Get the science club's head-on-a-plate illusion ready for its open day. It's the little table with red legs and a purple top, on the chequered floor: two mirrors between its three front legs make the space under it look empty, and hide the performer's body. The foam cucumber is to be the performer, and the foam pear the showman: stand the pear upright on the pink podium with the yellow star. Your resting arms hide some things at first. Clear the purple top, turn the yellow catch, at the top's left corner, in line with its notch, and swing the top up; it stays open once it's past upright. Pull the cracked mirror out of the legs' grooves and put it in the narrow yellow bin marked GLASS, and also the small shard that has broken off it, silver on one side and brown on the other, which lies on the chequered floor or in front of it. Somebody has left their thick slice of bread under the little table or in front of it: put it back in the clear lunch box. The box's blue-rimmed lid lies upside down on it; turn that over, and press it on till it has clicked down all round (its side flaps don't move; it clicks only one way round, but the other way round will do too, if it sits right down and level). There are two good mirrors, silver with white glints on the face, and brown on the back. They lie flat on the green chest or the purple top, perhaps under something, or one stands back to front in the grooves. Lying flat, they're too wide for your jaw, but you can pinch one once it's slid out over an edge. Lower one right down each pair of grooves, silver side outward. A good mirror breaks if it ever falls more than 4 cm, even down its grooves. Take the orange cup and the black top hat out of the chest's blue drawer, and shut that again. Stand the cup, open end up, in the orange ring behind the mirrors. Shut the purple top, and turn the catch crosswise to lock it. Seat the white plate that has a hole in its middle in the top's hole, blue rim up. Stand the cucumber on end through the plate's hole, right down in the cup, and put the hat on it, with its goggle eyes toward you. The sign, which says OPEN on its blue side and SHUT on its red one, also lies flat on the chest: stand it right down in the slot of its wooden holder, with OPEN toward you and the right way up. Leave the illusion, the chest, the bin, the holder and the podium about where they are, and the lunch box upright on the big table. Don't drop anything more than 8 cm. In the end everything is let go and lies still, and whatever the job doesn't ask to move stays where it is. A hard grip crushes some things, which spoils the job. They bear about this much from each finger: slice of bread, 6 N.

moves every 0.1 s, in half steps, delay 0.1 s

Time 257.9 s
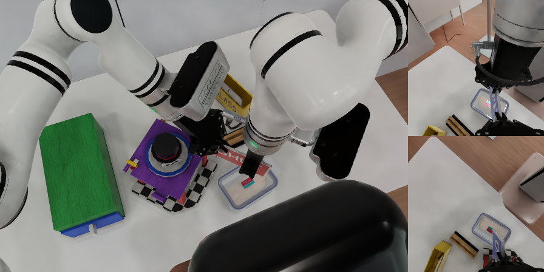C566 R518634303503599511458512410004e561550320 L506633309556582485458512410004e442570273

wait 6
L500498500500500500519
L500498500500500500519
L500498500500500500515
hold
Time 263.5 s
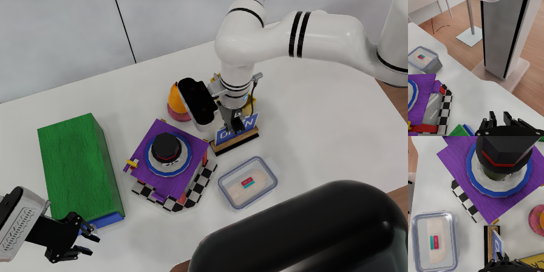C566 R510668336501600501454500589004e557573318 L443659269555582484457512410021e410583232

R502512501
R502510501
R503510499
R503506499
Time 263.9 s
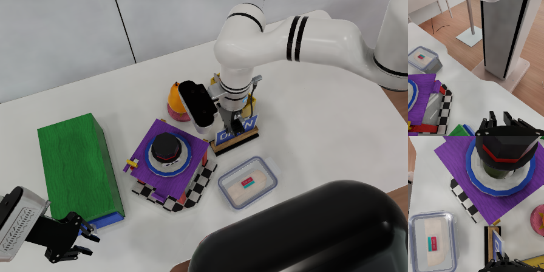C566 R510670336501600501454500589004e557574317 L443659269555582484457512410021e410583232

R502504501
R500500500
hold
hold
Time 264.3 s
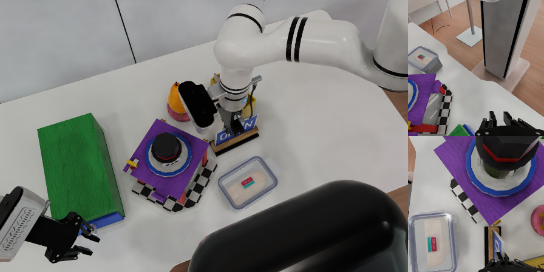C566 R510671336501600501454500589004e557575317 L443659269555582484457512410021e410583232

hold
R500500500500500500521
R500500500500500500521
R500500500500500500516
hold
R500478500
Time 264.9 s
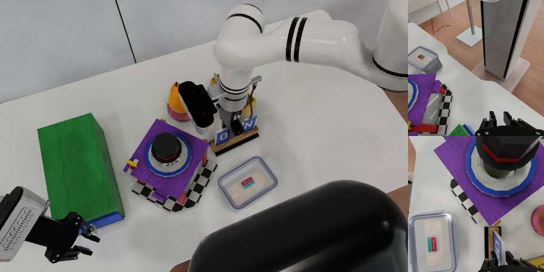C566 R510671336501600501454500589023e557574317 L443659269555582484458512410021e410583232

R500456500
R524442510500500500522
R551444518500500500522
R588462529500502500519
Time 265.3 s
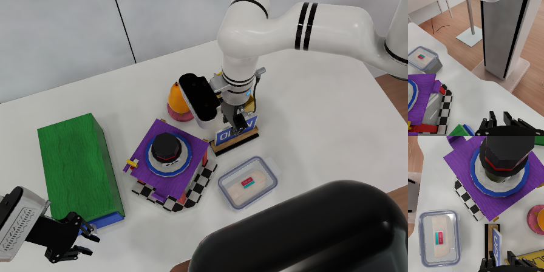C566 R513662336501600500453500588036e561570319 L443659269555582484458512410021e410583232

R608478533500504500508
R620492534
R618498533
R616504530
